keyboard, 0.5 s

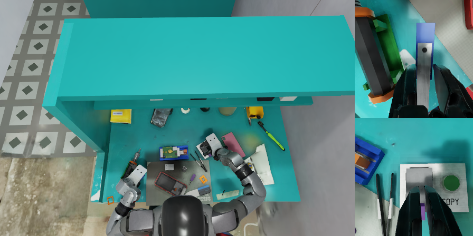R 167 1101 315, -31 82 48, 84 1 54, 5. L -175 1128 154, 15 96 24, 78 3 -63, 18. Camera 1188, 1 92 39, 100 -1 0

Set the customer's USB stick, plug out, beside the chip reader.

R> a15 r11 s3 k1 e1 j10 z28 L> d26 r26 w47 k9 e24 l26 x14
